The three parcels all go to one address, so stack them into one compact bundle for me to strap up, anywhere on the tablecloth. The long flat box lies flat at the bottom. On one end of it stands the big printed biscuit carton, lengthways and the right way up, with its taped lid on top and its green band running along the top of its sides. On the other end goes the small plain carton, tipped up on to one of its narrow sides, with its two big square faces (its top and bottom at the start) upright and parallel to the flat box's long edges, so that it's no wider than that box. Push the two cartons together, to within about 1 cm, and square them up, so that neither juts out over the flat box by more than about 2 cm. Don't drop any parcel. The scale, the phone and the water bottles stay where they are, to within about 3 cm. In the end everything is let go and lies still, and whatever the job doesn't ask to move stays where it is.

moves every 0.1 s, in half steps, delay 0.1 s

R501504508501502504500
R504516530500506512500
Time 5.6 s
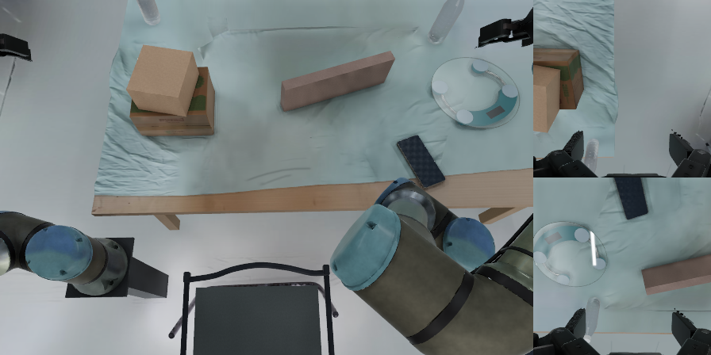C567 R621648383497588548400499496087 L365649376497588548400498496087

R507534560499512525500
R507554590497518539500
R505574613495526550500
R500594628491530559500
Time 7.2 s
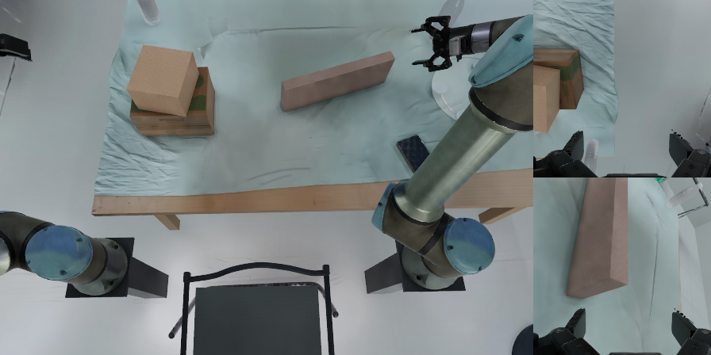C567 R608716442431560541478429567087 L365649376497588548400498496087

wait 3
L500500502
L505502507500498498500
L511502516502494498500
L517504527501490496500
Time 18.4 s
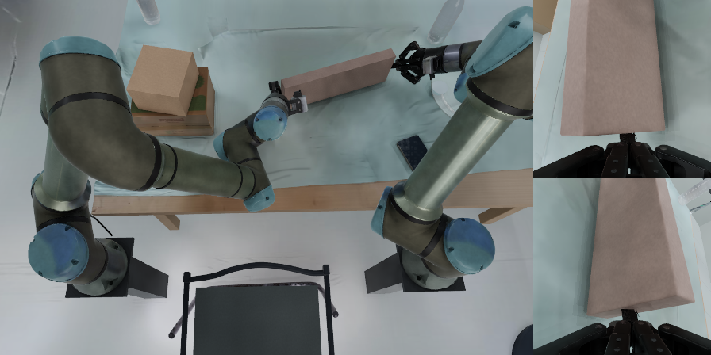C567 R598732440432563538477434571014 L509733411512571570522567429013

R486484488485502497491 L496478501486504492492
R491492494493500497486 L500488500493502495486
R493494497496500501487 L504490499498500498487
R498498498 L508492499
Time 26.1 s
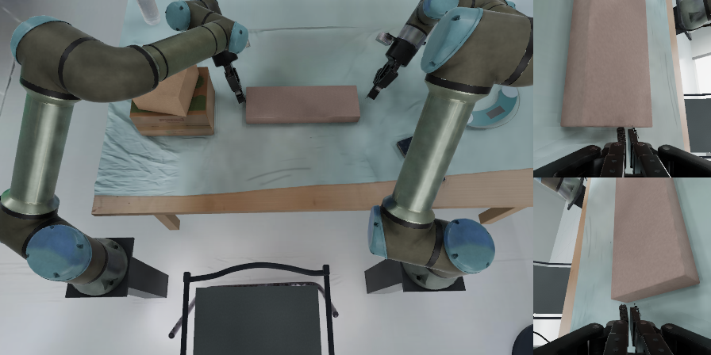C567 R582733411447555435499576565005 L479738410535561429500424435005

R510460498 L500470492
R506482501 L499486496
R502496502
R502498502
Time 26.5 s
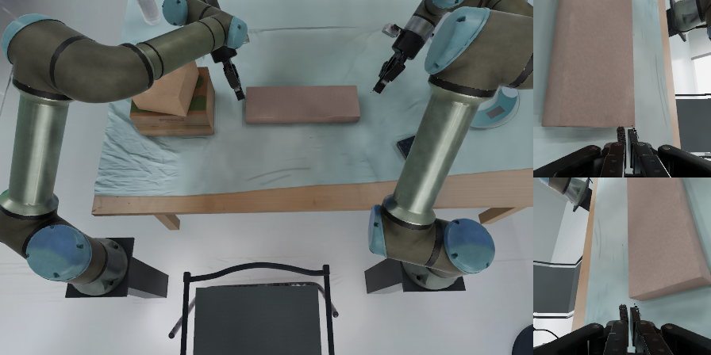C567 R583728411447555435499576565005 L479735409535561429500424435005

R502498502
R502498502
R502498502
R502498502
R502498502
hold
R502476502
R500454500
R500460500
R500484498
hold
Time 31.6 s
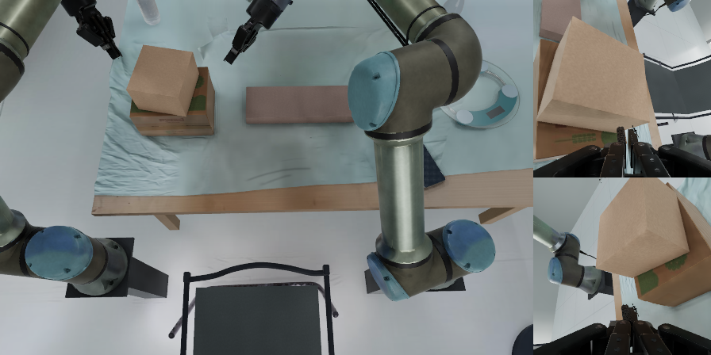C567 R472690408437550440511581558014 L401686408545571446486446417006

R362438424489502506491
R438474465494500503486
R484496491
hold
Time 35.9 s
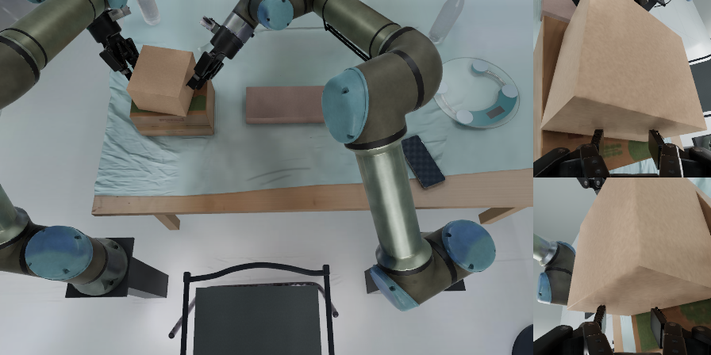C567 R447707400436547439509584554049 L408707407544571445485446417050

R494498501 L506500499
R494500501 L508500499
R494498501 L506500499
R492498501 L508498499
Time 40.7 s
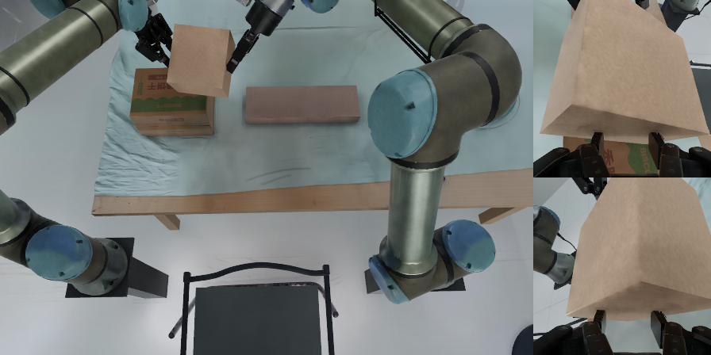C567 R477691403441569458511558581049 L440690408550584477487480403050

R529496503512500500500 L538498499512500498500
R531496502512500500500 L539498501512500498500
R527494503510498500500 L536500499509500496500
R527496503510498500500 L536500499509500496500
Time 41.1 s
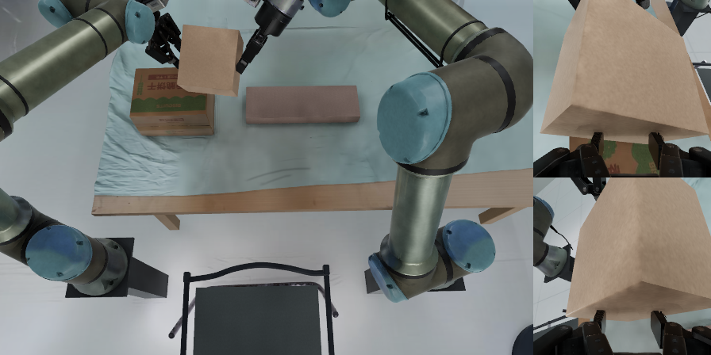C567 R483691403442573463511552585049 L446691409551585483488488401050

R527498503512498500500 L536500499510500498500
R529498503512500500500 L539500501512500498500
R529498503513500502500 L539500501512500498500
R529498503513498502500 L538502499511500496500
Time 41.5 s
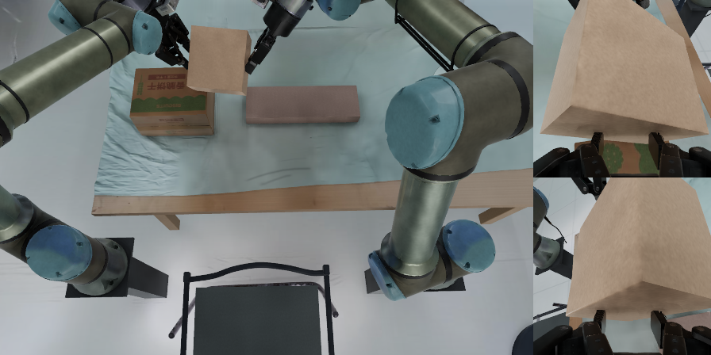C567 R489691404443576467511546588049 L451691409551585489488494401050

R529498503512498500500 L538502499511500496500
R529498503512498500500 L538502499512500498500
R527498503512500500500 L536500499510500498500
R529500503513498502500 L536500499510500498500
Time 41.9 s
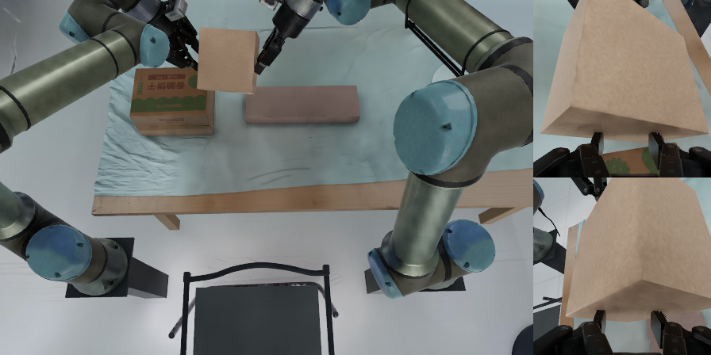C567 R495692404444578472510539591049 L457692409552585496489502401050

R529500503512498500500 L536502499509500496500
R529500503512498500500 L538504499512500498500
R529500503512500500500 L539504501512500498500
R529500503513500502500 L539504501512500498500
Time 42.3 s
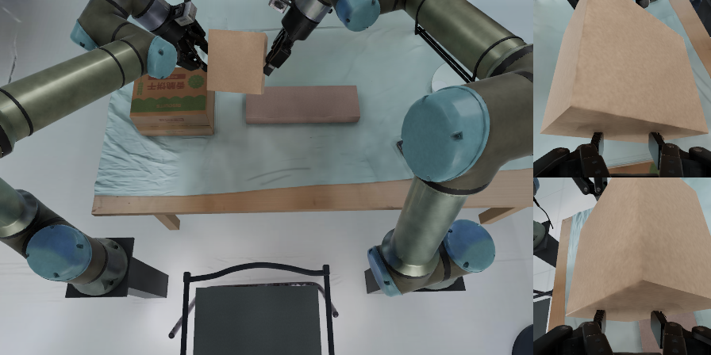C567 R500693405445581478510533594049 L463693409553585502490509401050

R529502503511498502500 L538504499512500498500
R529502503510498500500 L538506499510500498500
R529500503510498500500 L536504499510500498500
R529500501512500500500 L536504499509500496500
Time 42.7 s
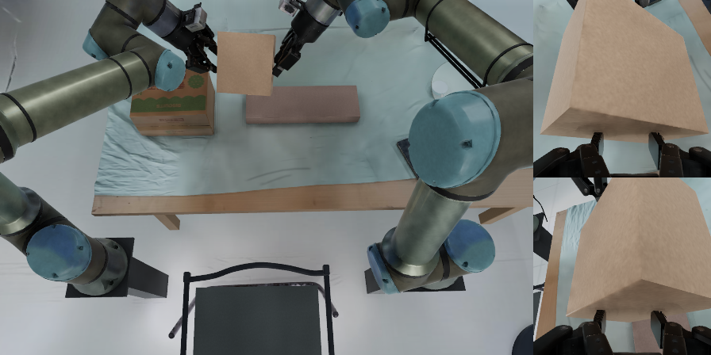C567 R506694405446582482509527596049 L469694410553584508490516402050

R529502501512498500500 L538506499512500498500
R529504503512498500500 L538508499512500498500
R529502503512498500500 L538508499510500498500
R527502503513500502500 L536508499510500498500
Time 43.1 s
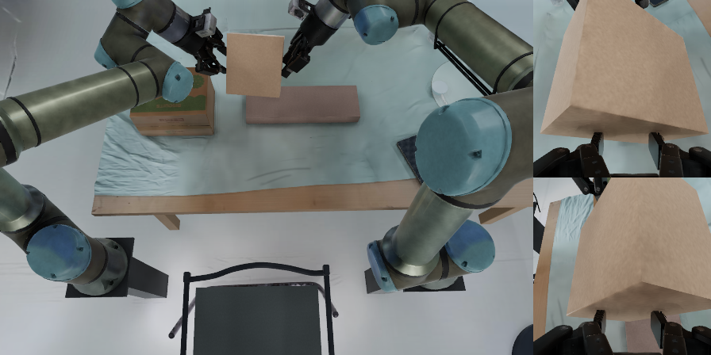C567 R512696406447584488508520598049 L475695410554583515491523403050

R529502503513500502500 L538508499510500498500
R529504503513498502500 L538508499512500498500
R529502501512498500500 L538508499510500498500
R527502501512498500500 L536508499510500498500
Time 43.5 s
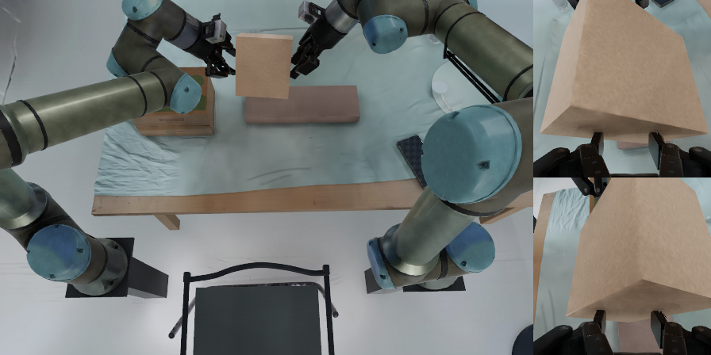C567 R518697406447584494508512599049 L480696410554581521492530405050

R527504501512498500500 L536508499510500498500
R529504503510498500500 L536510499512500498500
R529504503510498500500 L538510499512500498500
R529504503510500500500 L538510499510500498500
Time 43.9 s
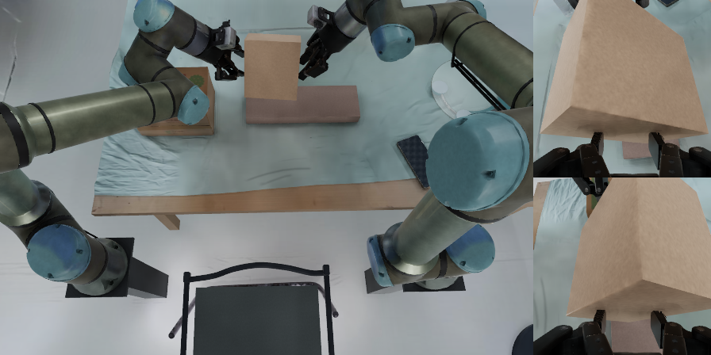C567 R524698407448585499507506600049 L486698410555579527493536407050

R529506501513500502500 L538508499510500498500
R529504501513498502500 L538508499510500498500
R527504501513498502500 L536508497510500498500
R527504503512498500500 L536510499510500500500
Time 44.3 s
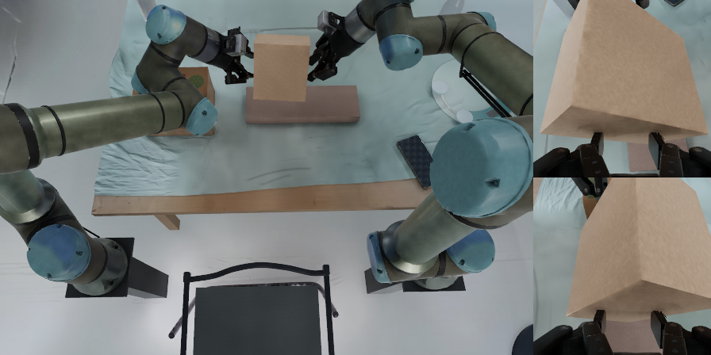C567 R529700407448585504506499600049 L492699411555577532494542410050

R527506501512498500500 L536510497510500500500
R529506503510498500500 L538510499512500500500
R527506501511498502500 L536510497510500498500
R527506503511500502500 L538510499510500498500
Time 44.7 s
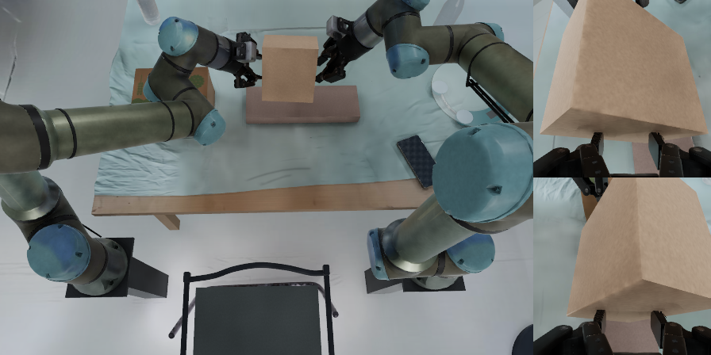C567 R535702408448585510506492600049 L498701411555574538495549413050

R527504501513498502500 L536512497510500498500
R527504501512498500500 L536512499512500498500
R527504501512498500500 L536510497510500498500
R527506501510500500500 L536510499510500498500
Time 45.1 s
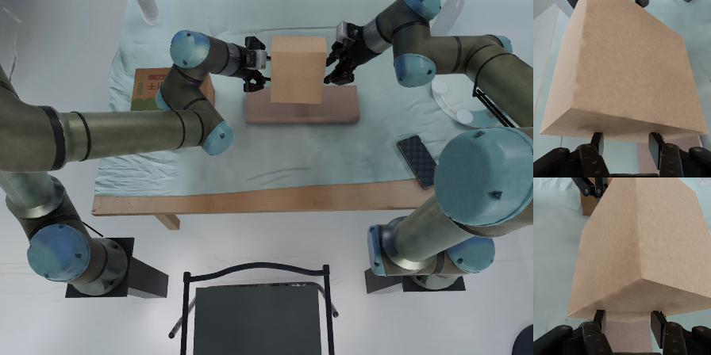C567 R541703408449584515505485599049 L503703411555571544496554416050

R527506503511498502500 L536510497510500500500
R527506503511498502500 L538510499512500500500
R527506503513498502500 L536510499510500500500
R529506501512500500500 L538510499510500498500
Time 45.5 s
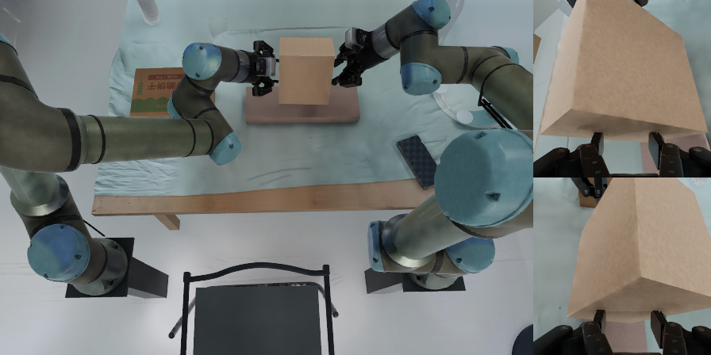C567 R546705409448583520504479598049 L509705411554568549497560420050

R527506501512498500500 L538510499510502498500
R527508503510498500500 L538510499510500498500
R527508503511498502500 L536510499510500498500
R527508501511498502500 L536510497510500498500
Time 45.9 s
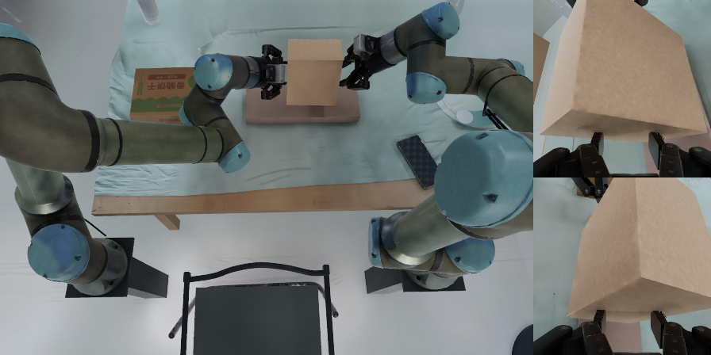C567 R552708409449582525503472596049 L514707411554565553498565424050

R527506501513498502500 L536512499512502500500
R527508503512498500500 L536512499510500500500
R527508503512500500500 L536512499510500500500
R527508501510498500500 L536512497510500498500
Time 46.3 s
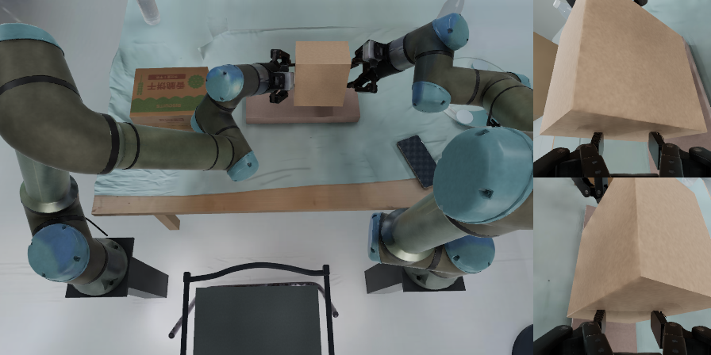C567 R557710410449580531502465594049 L520709412554561558498570428050

R527508501511498502500 L538512499512500500500
R527508501511498502500 L538512499510500500500
R525508501513500502500 L536512499510500500500
R525508501510498500500 L534514498510502498500
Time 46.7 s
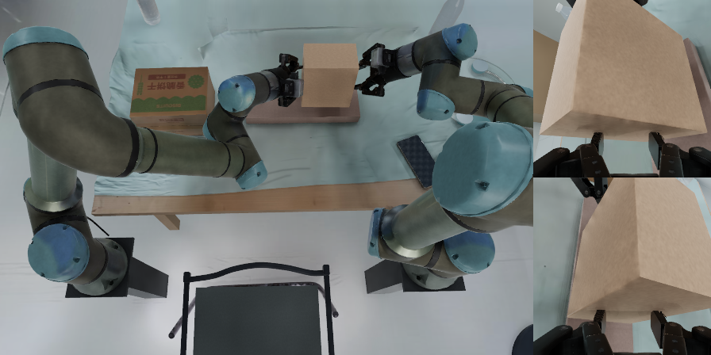C567 R563712410449578536502459591049 L525711412554557562498574433050

R525510501510498500500 L534516498510500498500
R525512503511498502500 L536516497510500498500
R525514501511498502500 L534516498508500500500
R523512502511498502500 L532514498508502500500
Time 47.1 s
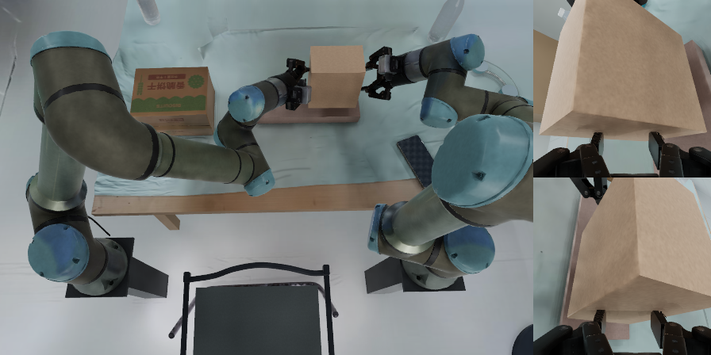C567 R568714411448576540501454589049 L530714412554552566500579438050

R518510501508498500500 L530512496508502500500
R516510501508500500500 L526512497508500499500
R514508501506500501500 L526512497506500499500
R513508502506500501500 L524510498504500499500
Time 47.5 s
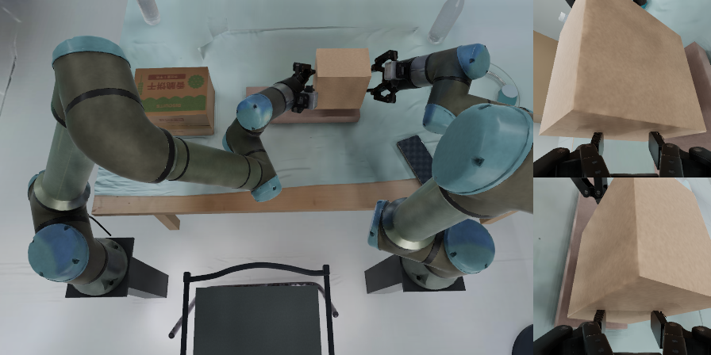C567 R572716411449574544501449586049 L534716412553549569500581442050

R511506502 L522508498504502501500
R506508499 L515510495
R502508500502498502500 L511514496
R500510498 L509516496
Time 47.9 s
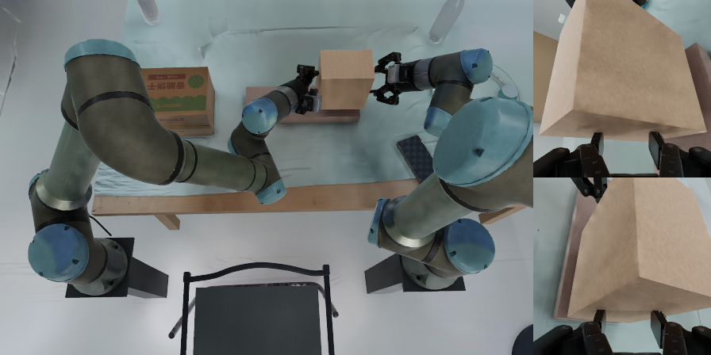C567 R574718411449573545500448585049 L536717412553548570499583444050

R498508500 L509514496502500500500
R498508500 L509512496
R498508500 L509510496
R498508498 L509510496
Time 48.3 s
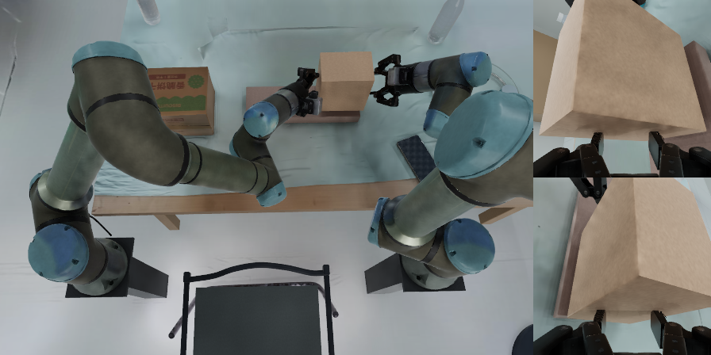C567 R574720411449573545500447585049 L537719412553547570500583444050

R498506498 L509508496
L507506497
R498502498 L507506497
R498502498 L507506497
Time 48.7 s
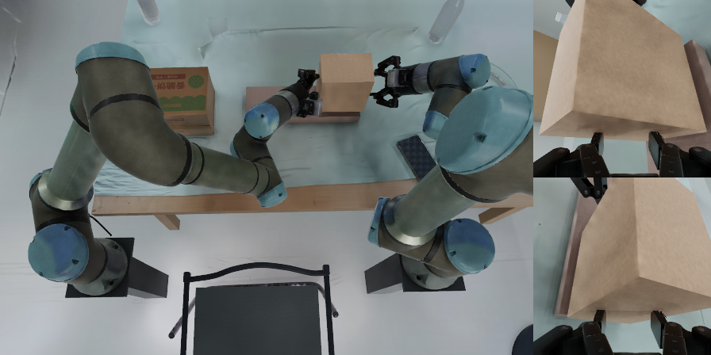C567 R575721411449573545500447585049 L537720412553547570500583444050

R498504498 L507508497
R496504501 L507506497
R496504501 L506506497
R496504499 L506506497
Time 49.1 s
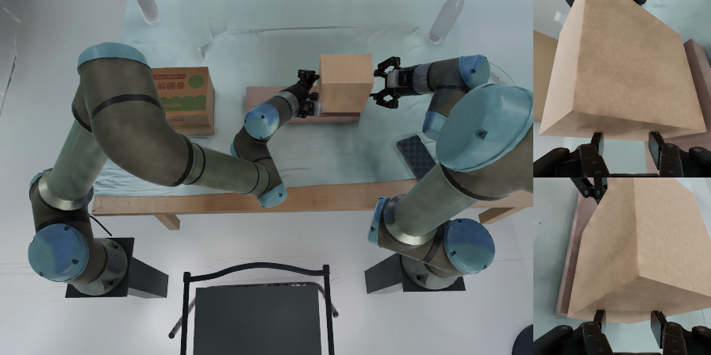C567 R575722411449573545500447585049 L537721412553547570500583444050

R496504499 L506508497
R496504499 L506510497
R496504499 L506508497
R498504498 L506508497
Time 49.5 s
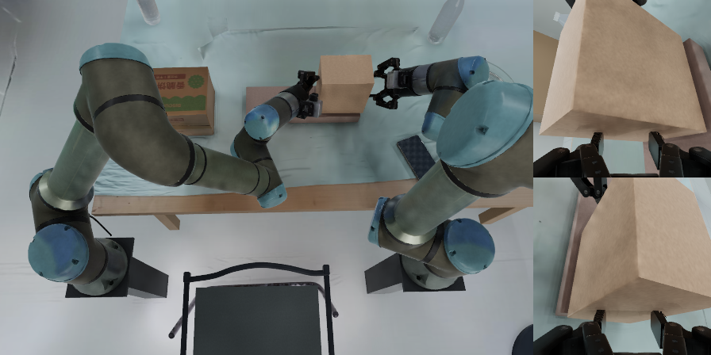C567 R575723411449573545500447585049 L537722412553547570500583444050

R498504498 L505508495
L506506497
L506504497
L504504497
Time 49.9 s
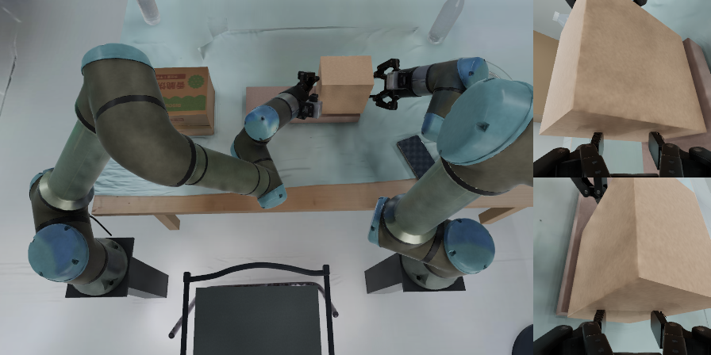C567 R575723411448573545500447585049 L537723412553547570500583444050

L504504497
L504504497
L506504497
L504504497
L504504497
R506498499 L493504497
R518498499 L483504497
R526480499 L477488498
R526460499 L478468502
R525420501 L480440502
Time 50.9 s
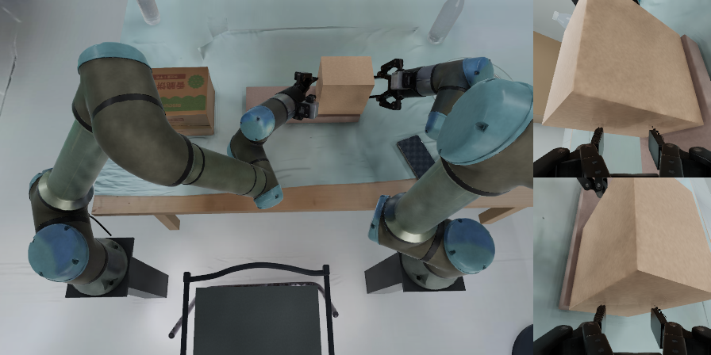C567 R578721411448573545500448585049 L534721412554547570500583444050

R525398501 L480424504
R521380504 L482410503
R519380503 L487410505
R514380501 L488412502
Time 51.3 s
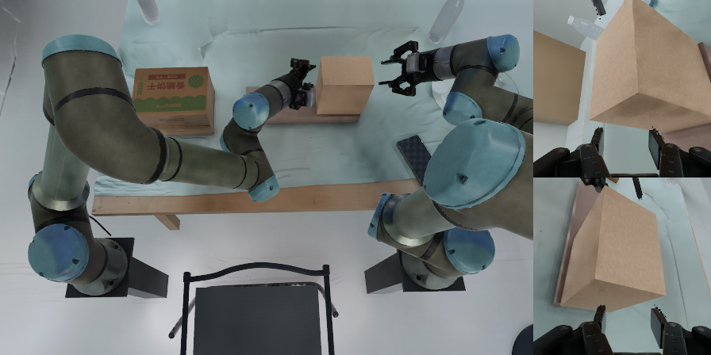C567 R582701411448573545500448585049 L531706412554547570500583444050

R513380502 L491410504
R509402502 L493424503
R507422503 L496440503
R504460499 L498470502
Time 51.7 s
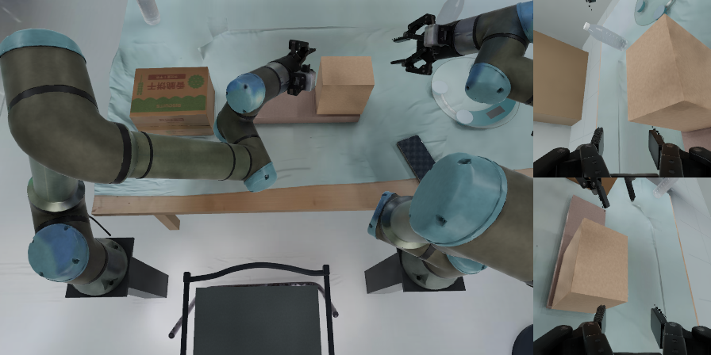C567 R584684411448573545500448585049 L529692412553547570499583444050

R502480500 L500486502
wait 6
L489502506
L458506526497500505500
L412510551493500507500
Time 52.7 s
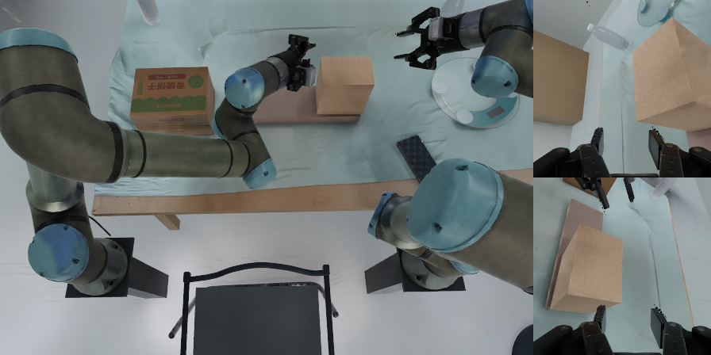C567 R584681411448573545500447585049 L527691414553548570499583444050

L361514573490500512500
L318518581488498512500
L281522578485498515500
L249524564480498514500
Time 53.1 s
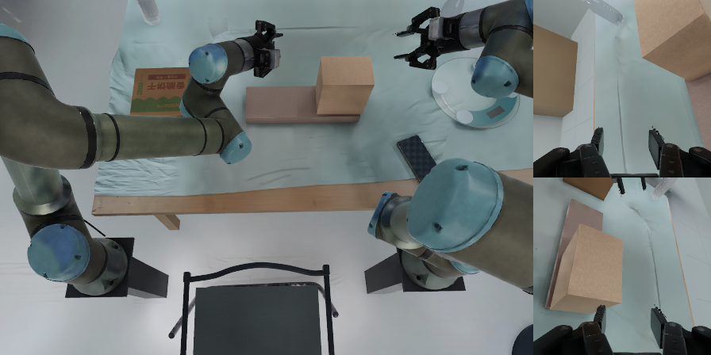C567 R584681411448573545500447585049 L497694428549557566493578438050

L230524539478500510500
L223522510476498504500
L225522479476498501500
L237518452477496496500
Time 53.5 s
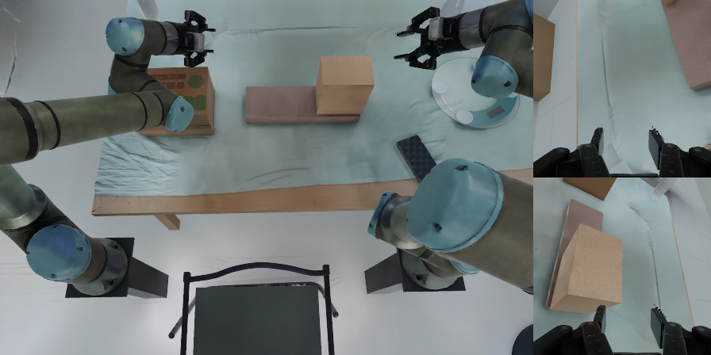C567 R584681411448573545500447585049 L447698432545569557490567427050

L263514429480496492500
L292508413484496489500
L323504405487496486500
L356500407489496486500
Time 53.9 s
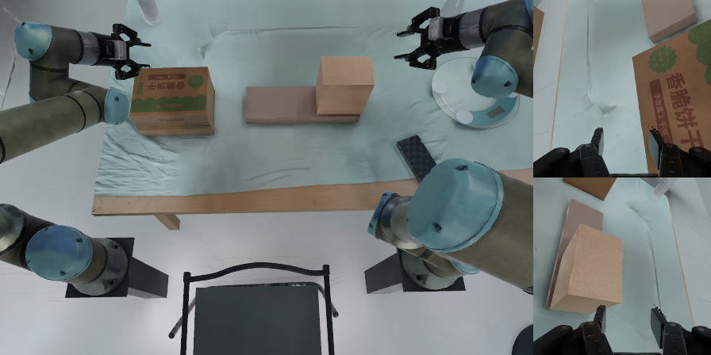C567 R584681411448573545500447585049 L407700418548572550496559419050

L393498416493496485500
L424498433496496489500
L457500457499498492500
L482500481
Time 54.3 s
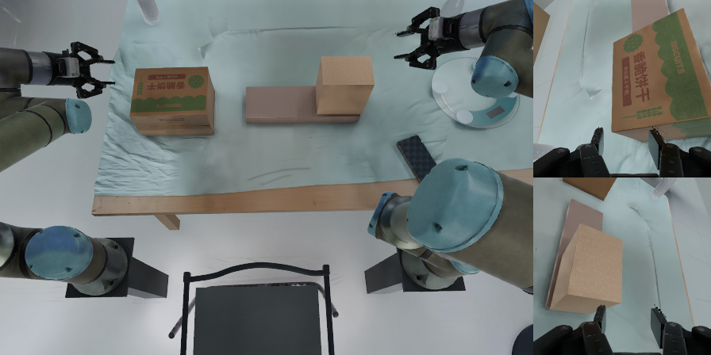C567 R584681411448573545500447585049 L391700405553569549502557418050

L497500494
hold
hold
hold
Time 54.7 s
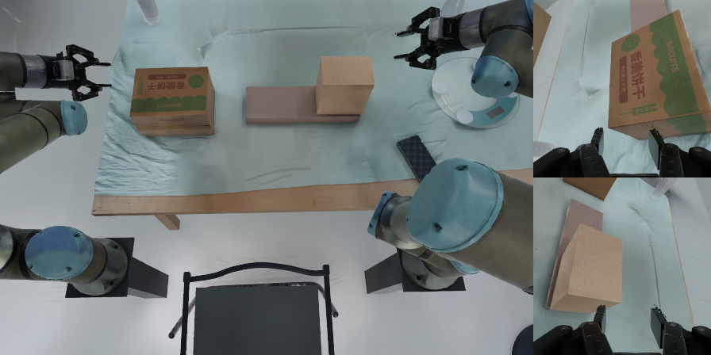C567 R584681411448573545500447585049 L391699405553569549503556418050

hold
R494502503
R479504508496498499500
R456510516491498498500
R430516526485496495500
R402522533482496491500
R376526536479496488500
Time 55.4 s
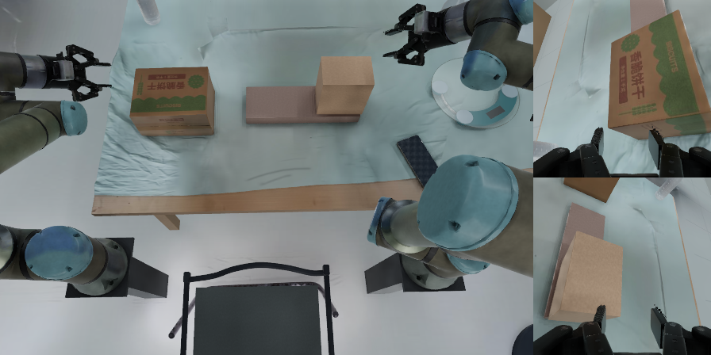C567 R573683415449577538497454589049 L391700404553569549503556417050

R352532536481498485500
R327536533483500485500
R303538525487502484500
R285540512491504485500
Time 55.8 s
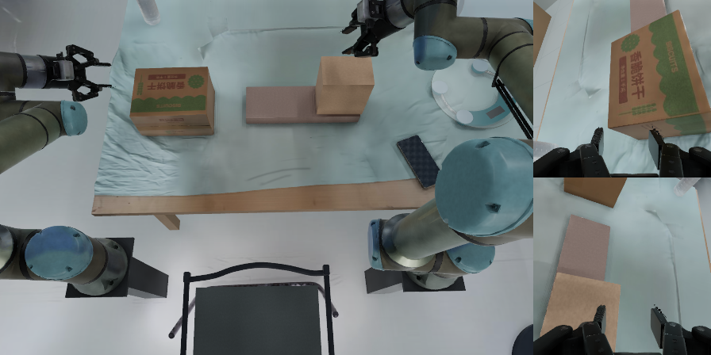C567 R543689421457585529493464593049 L391700404553569549503556417050

R271542496495506487500
R266544479500506490500
R269544460502506491500
R284542445505506495500
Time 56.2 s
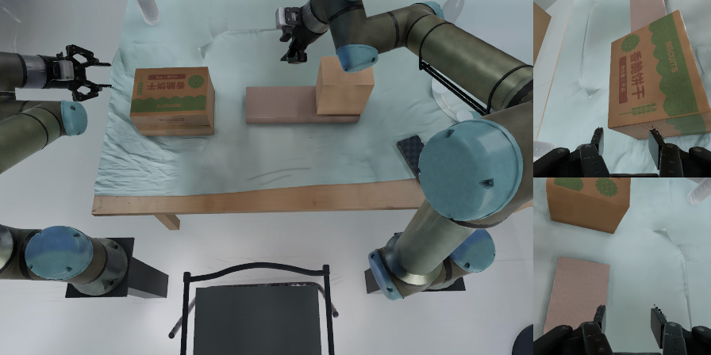C567 R501696419464588530494466594049 L391700404553569549503556417050

R307536437506506497500
R337532435506506499500
R375524444
R424518462
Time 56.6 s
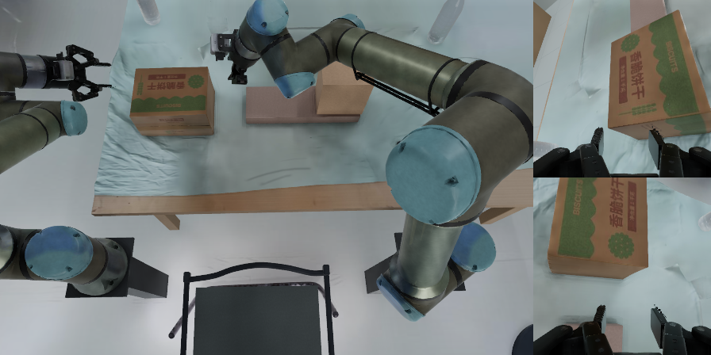C567 R470701408466588534497463593049 L391700404553569549503556417050

R466508482
R491506496
hold
hold
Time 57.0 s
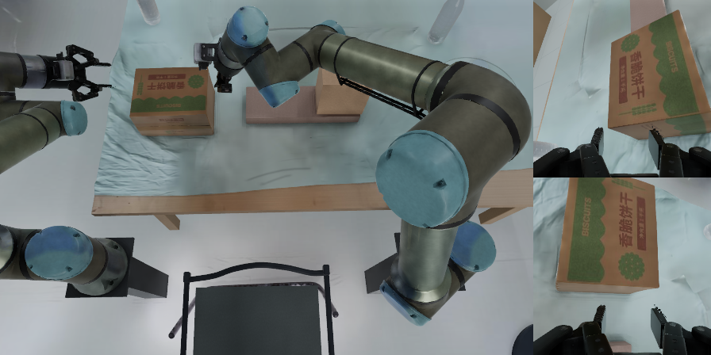C567 R466703406467588534497463593049 L391700404553569549503556417050

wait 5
R500510500500500502528 L500512500500500500528
R500520500500500502528 L500524500500500500528
R502532498500500500527 L500534500500500500526
R502532500500502498514 L500534502498500500514
